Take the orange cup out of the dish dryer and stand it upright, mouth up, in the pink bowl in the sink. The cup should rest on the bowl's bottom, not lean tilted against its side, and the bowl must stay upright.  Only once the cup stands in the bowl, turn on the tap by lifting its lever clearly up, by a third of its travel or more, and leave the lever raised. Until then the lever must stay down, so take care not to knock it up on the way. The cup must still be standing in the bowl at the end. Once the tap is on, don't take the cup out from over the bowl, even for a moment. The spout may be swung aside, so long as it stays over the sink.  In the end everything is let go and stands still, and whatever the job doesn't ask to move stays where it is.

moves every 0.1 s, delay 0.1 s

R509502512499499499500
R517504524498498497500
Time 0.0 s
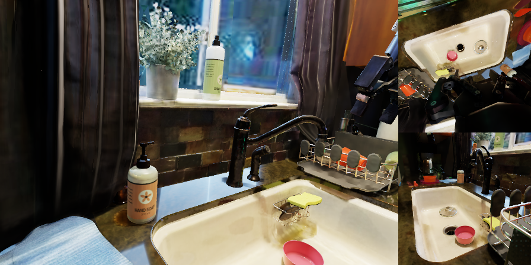C512 R582514354479596517407486465088e677451254

R526506536497498496500
R523505533497498496500
R523504537496498496500
R523503540497497495500
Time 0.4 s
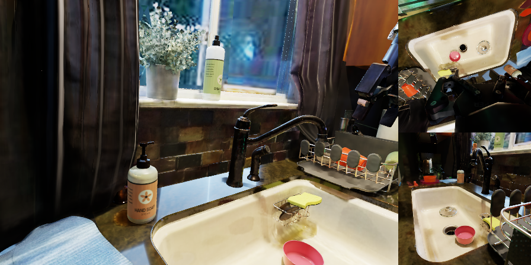C512 R588516360481597514408487464088e675448256

R526502545497497495500
R521501537497497496500
R522501539497497495500
R524502541497497495500
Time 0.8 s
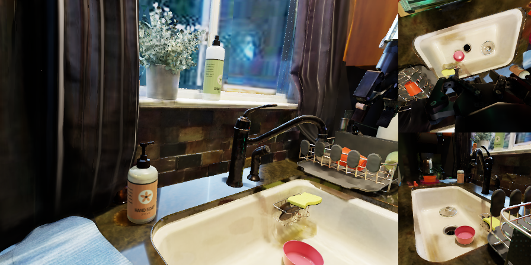C512 R594518368483598511408488463088e671444261

R528502544497497494500
R523501537497497495500
R524502538497497495500
R525502540496497495500
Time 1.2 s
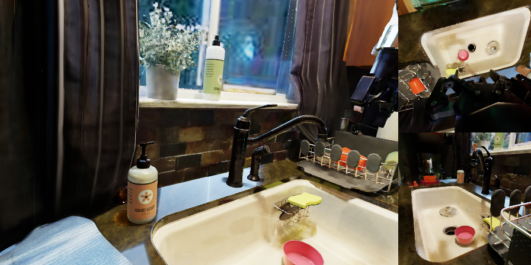C512 R601520379487599508408491461088e666439269

R529503544496496494500
R525501536496497495500
R526502537496497494500
R527502538495497494500
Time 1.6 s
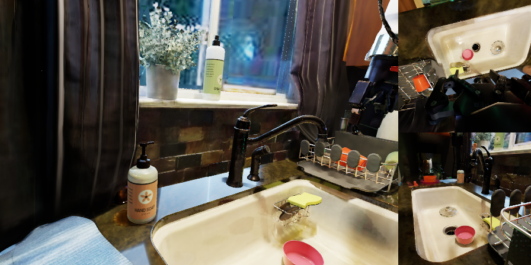C512 R608522389489599505409492460088e662435277

R531502541495496494500
R526501534495497495500
R527502536495497494500
R528502537495496494500
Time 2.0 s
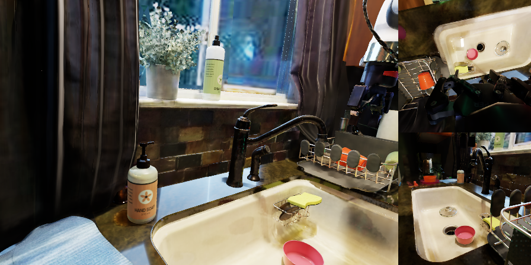C512 R614523398492600501409494458088e658432287

R531502541495496493500
R527501534495497494500
R528502536495497494500
R529502538495497494500
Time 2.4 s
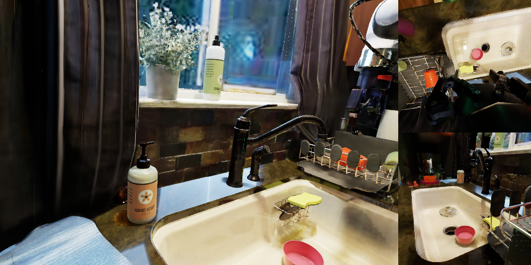C512 R621525408496600498410496456088e654431296

R532502542495496494500
R527501534495497494500
R528501535495497494500
R529501537495496494500
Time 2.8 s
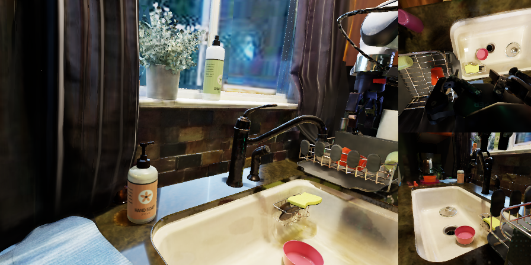C512 R628527417500600495411497455088e649431307

R532501541495496494500
R527501534495497494500
R528503536495497494500
R528505538495497494500
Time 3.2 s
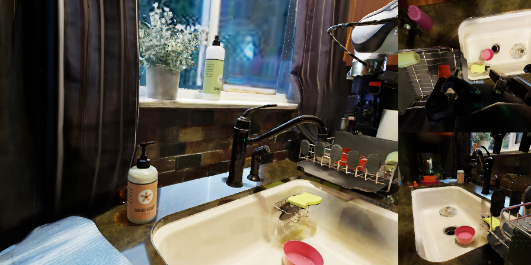C512 R635528427504600492412499453088e646432317

R530506541494496494500
R531511543494496495500
R530515544494497495500
R526517541495497496500
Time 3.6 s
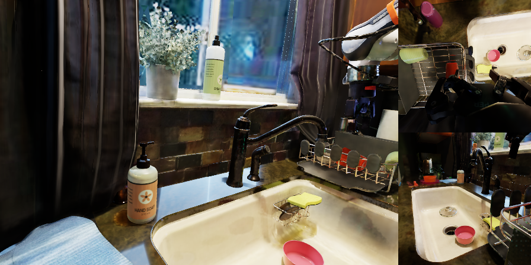C512 R643532437509599488413502450088e642436328

R521521540495498497500
R518523538495498498500
R515522535496498498500
R510515526497499499500
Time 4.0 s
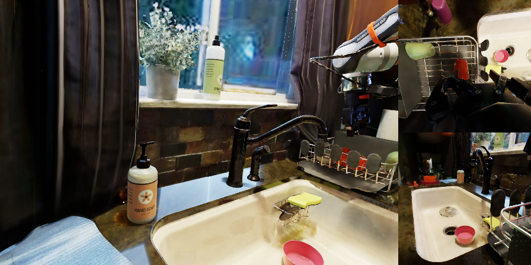C512 R649539447514598485414504448088e639442340

R508513522497499500500
R506509519
R506507518
R506506516498499501500
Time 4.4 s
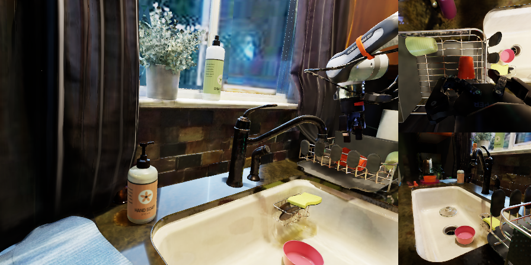C512 R652545452516597484415505448088e637447348

R505505514
R504505512
R503504511
R503503510
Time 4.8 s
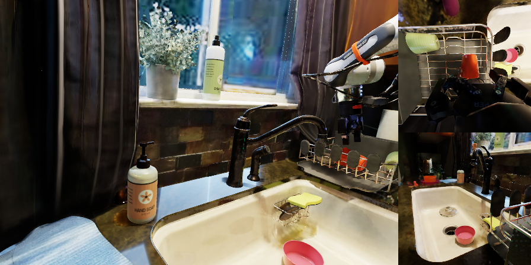C512 R654548456517597483415506447088e637450351

R503503510498500501500
R502501509
R501500507
R500498505
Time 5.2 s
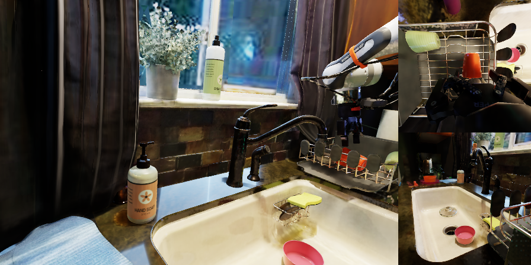C512 R654550457517597483415506447088e637452353

R500497504
R500496503498500502500
R500495503498500503500
R500496503
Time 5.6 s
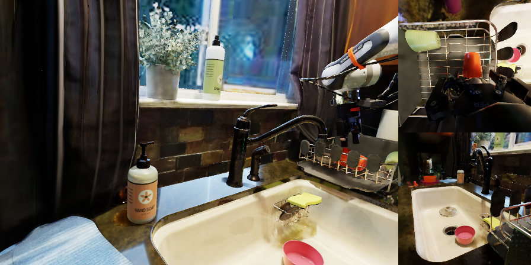C512 R655550458518597483415506447088e637453354

R500496503
R500497503
R499497503
R499497502
R499497502
R499496502
R499496502
R499504502495499500500
R499512502490499498500
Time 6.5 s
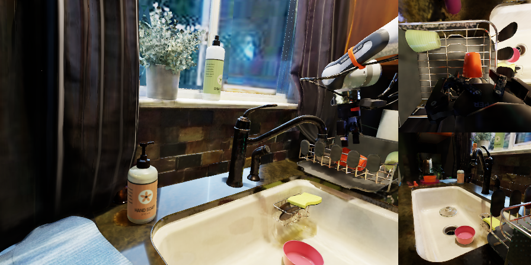C512 R655550458517597482415505447088e637453354

R499519503487499497500
R499521505487498496500
R500518508489498496500
R502514508491498497500
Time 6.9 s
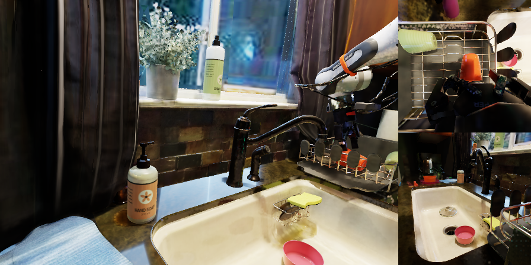C512 R654556456520594471416502446088e635459360

R504509507493499497500
R505505506494499498500
R505501505496499498500
R505501505496499498500
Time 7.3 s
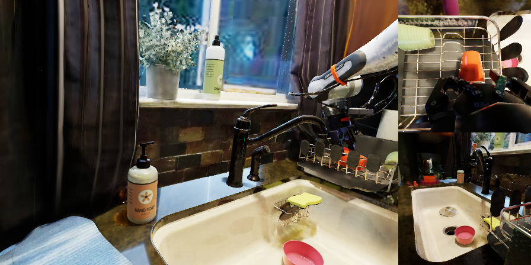C512 R654561457523591465416501446088e634466365

R504501504496499498500
R504503503496499498500
R505501503497499498500
R505499504
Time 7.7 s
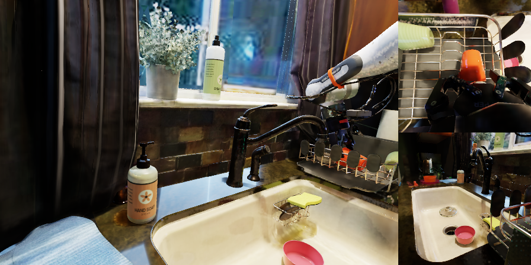C512 R653562457524590463416500446088e633469367

R505496503
R505494503
R505494503
R504494503
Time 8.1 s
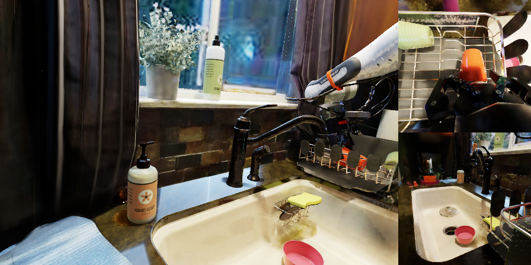C512 R654563457525589462416500445088e633470368

R504495502
R504495502
R504495502
R504495502
R504495502
R504495502
R504496502
R503498502
R501499501
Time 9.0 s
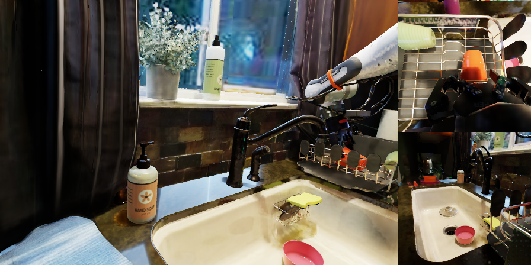C512 R654562457525589462416500445088e634471368

hold
hold
hold
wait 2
R501500500500500500460
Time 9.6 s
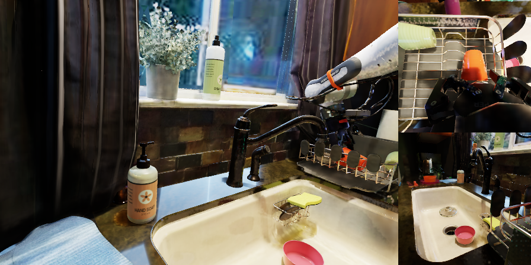C512 R655562457526589461416500445088e634471368

R501500500500500500460
R500500500500500500460
R500500500500500500460
R500500500500500501460
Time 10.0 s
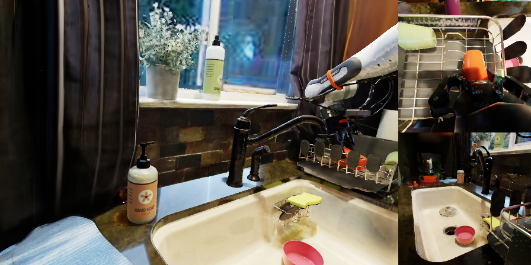C512 R655562457526589461416500445072e634471368

R500500500500500501460
R500500500500500500460
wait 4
R501483500502501500490
R502466500504502500490
R503448494507505500490
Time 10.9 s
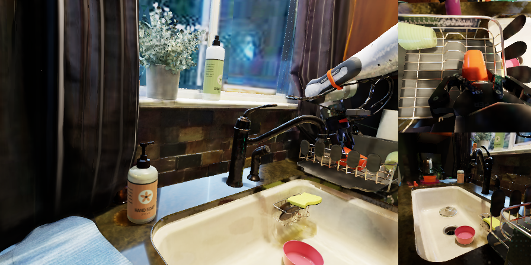C512 R655561458526589462417501445072e634470368

R503436487510507500490
R501429472514511500490
R499428457517513501490
R492440444520514501490
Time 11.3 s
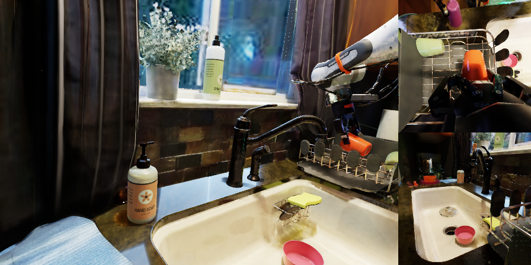C512 R656544458525592469414507450072e636461361

R487453434521514501490
R481475429520512502490
R478494427518510502490
R477506430516509503490
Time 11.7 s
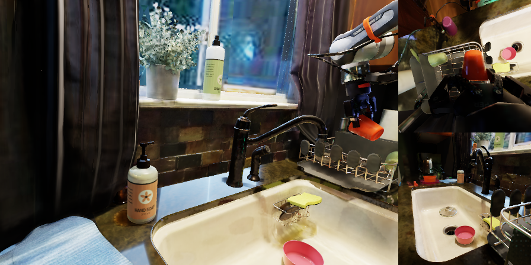C512 R654527447524596484408517464072e639442340

R477514433515508503490
R476516435514508503490
R476516437515508503490
R480513449512506504490
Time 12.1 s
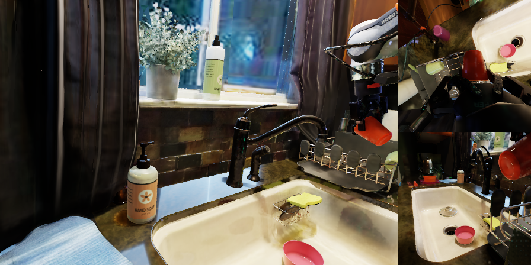C512 R649528432524597494406522474071e644433320

R479512450512506504490
R479513449513507504490
R477514446515507503490
R480513455512505503490
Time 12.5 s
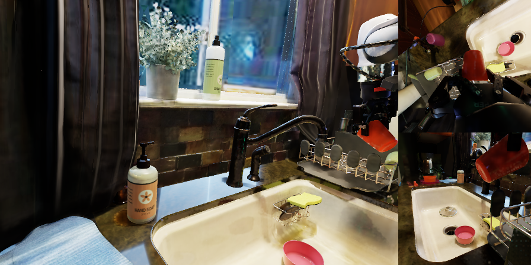C512 R644530421525597503405525482071e650431306

R479515454513506504490
R478519455514507504490
R477522454515508504490
R475527454516508503490
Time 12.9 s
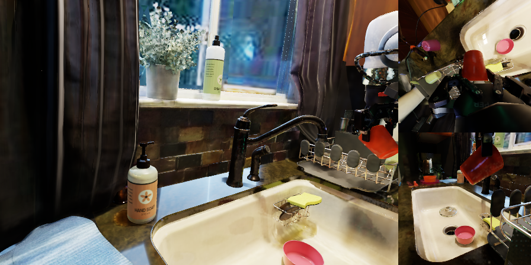C512 R638533411525596512404527491071e654431294

R475531456517509503490
R477531460516509503490
R477535464517509504490
R477538469517510504490
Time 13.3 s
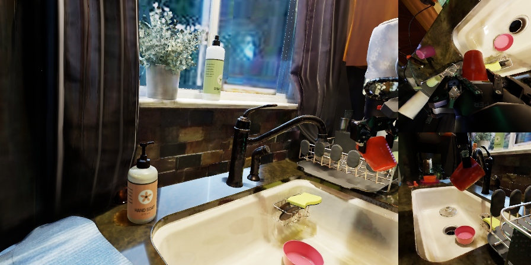C512 R630540402528593524404528502071e655432285

R479539472516509504490
R478541474516510503490
R478543476516510503490
R477544478515510504490
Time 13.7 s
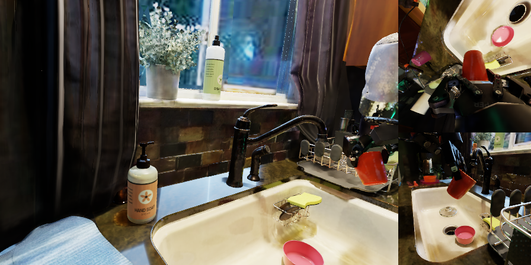C512 R623549396531588537405527515071e651432283

R477548480514510504490
R477550481514510504490
R477549482513510505490
R476551483512510505490
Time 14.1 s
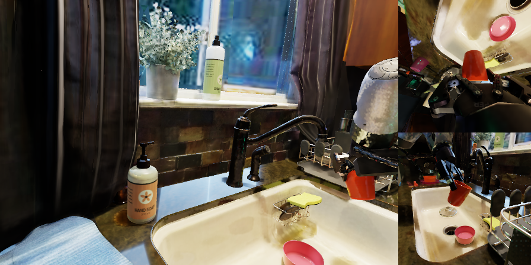C512 R616559393536579550407524528071e642431287

R475552486512510505490
R477549490511511504490
R477551493510511504490
R477553495510511503490
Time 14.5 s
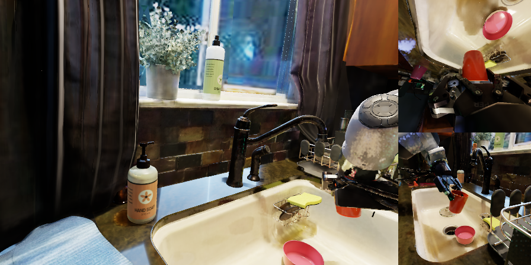C512 R609570390538571559409517539071e634432302

R480552496509511503490
R480556496508511502490
R481556497508510502490
R483554496508509501490
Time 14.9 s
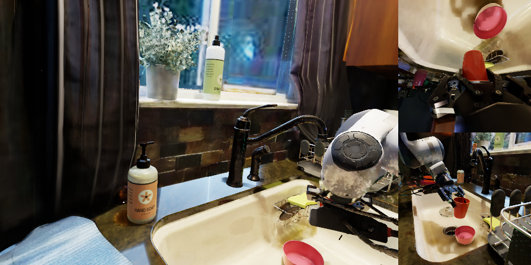C512 R602581392543563565413509549071e629437325

R490545494504507500490
R495540494503506500490e472533538
R499533495503506499490e474528527
R500527496504505499490
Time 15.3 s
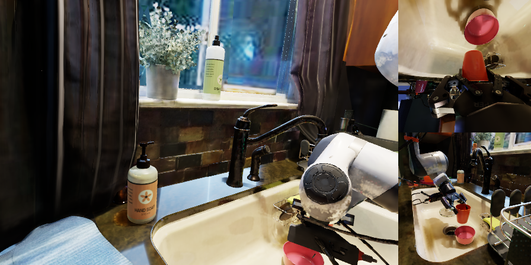C512 R596592394547559566417504555071e622447342

R500523494504504499490
R502521493503503499490
R504519493502502498490
R505517494500502497490
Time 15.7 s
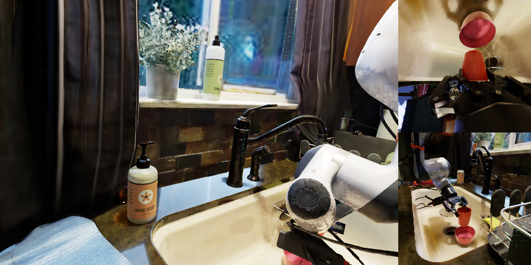C512 R593597395549556567419501559071e617453347

R507513492500502497490
R508509491e484501490
R510507489e486498488
R510505487
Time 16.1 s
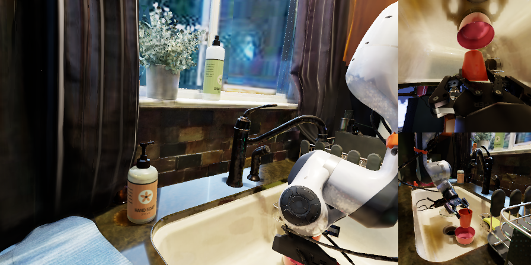C512 R592599397551554567420502559071e613456348

R510505485497501500490
R510505485496502500490
R512505485496502500490
R512505486496502500490
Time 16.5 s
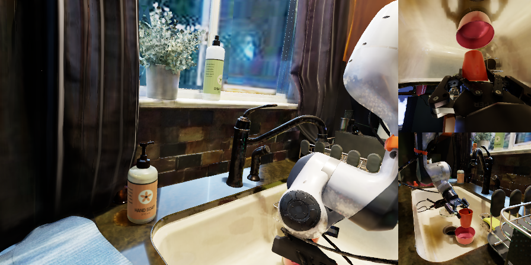C512 R592599397550553569419502558071e611456347

R511505485496502500490
R511505485496502500490
R511505485496502500490
R511505485496502500490
R511505485496502500490
R510502486497502500490
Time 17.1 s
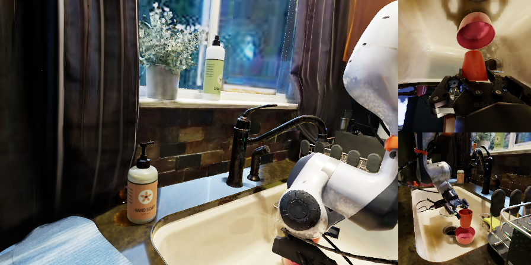C512 R592600396551554567419502559071e611457347

R508499490
R505497494
R504495497
R504495498
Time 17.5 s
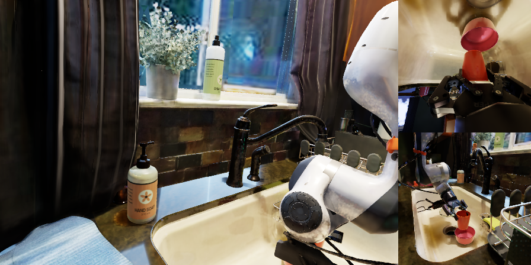C512 R594602394552555566420504560071e610457346

R504495498
R504495497
R504495497
R503496497
R503496498
R502497498
R502497498
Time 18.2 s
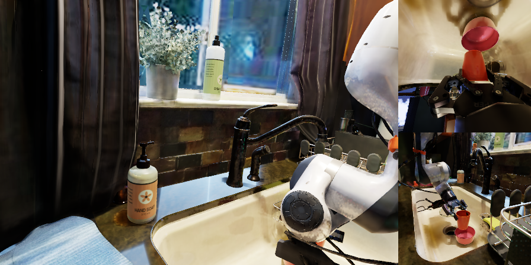C512 R594601393552555565420504560071e610456346

R502497498
R502497498
R502497498
R502497499
R502498499
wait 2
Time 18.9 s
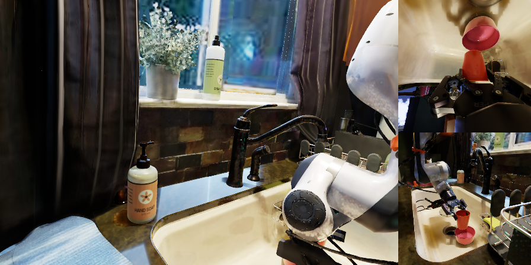C512 R595601393552555565420503560071e611455345

hold
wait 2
R496510504500507500490
R492519507500514500490
R489530510500517499490
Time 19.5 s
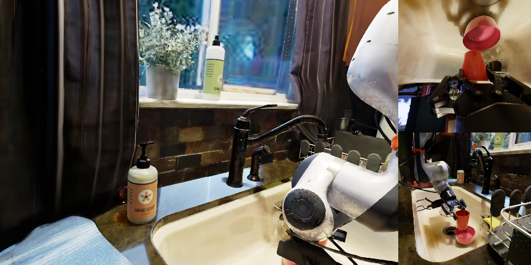C512 R595600393554555564422503563071e610456345

R487540512500518498490
R491545509500512497490
R494545506500507496490
R495540503500503496490
